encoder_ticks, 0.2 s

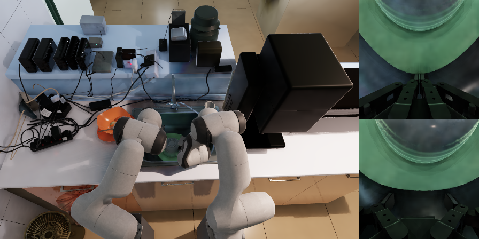R joints 11 53 4 -131 -2 189 -96, 447 -113 23, 7 8 -99, 92 -40 4, 84. L joints -28 60 14 -102 -37 156 89, 577 122 32, -3 -4 -100, -86 51 1, 1. Camera -136 -10 1400, 53 -3 -85, -5 -100 1
2172,2647,2095,552,2020,4202,951,84,1733,2731,2205,888,1625,3819,3064,1

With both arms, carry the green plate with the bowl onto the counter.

2173,2651,2094,558,2021,4204,952,84,1730,2729,2206,884,1626,3820,3063,0
